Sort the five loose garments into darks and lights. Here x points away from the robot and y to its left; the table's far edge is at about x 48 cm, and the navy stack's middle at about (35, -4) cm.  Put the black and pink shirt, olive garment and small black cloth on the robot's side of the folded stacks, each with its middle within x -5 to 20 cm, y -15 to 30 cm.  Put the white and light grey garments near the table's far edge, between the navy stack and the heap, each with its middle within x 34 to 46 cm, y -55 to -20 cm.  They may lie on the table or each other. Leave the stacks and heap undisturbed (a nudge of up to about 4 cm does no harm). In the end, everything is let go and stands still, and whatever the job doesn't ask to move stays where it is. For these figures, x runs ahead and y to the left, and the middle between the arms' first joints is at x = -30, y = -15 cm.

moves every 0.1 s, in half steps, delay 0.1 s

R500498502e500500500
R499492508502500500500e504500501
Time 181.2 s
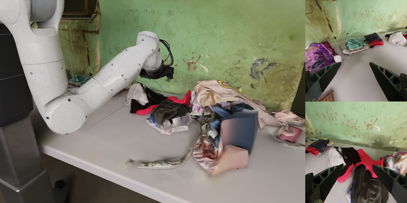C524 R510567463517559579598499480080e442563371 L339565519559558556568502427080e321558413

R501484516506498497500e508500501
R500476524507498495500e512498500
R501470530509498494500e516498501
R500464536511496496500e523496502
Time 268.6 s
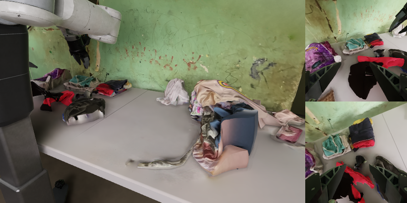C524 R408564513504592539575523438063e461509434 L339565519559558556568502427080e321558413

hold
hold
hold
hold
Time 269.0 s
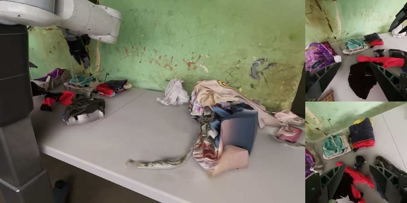C524 R408564513504592539575523438063e461509434 L339565519559558556568502427080e321558413

hold
hold
hold
hold
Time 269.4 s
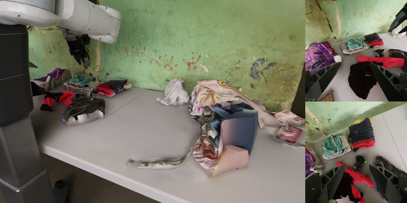C524 R408564513504592539575523438063e461509434 L339565519559558556568502427080e321558413

done
